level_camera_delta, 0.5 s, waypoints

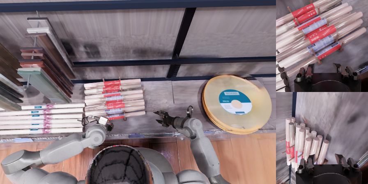R 125 1270 341, -58 72 39, 31 63 -71, 54. L -175 1241 295, 5 90 43, 93 11 -34, 49. Camera 1412, 1 93 37, 100 -1 0

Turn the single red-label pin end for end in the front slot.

R458543520476515515493 L543554531498600559494
